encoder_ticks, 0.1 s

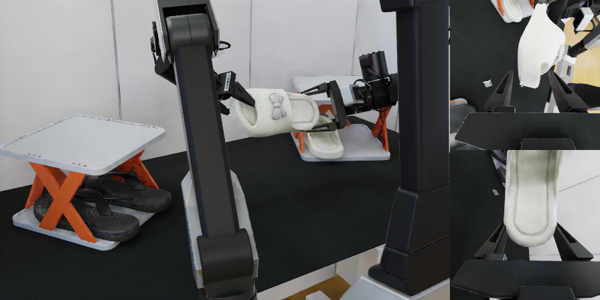R joints 16 108 -28 -70 42 -78, 364 -112 190, 48 85 -22, 52 -8 85, 78. L joints -20 111 -92 38 -46 28, 357 78 237, 1 -81 -59, -84 -32 43, 67. Camera -490 621 553, 79 -48 -38, -52 -85 -1
2228,3274,1729,1256,2524,1162,78,1821,3308,1001,2476,1523,2367,67

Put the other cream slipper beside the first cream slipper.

2228,3274,1732,1244,2525,1162,37,1821,3308,1001,2478,1525,2367,68
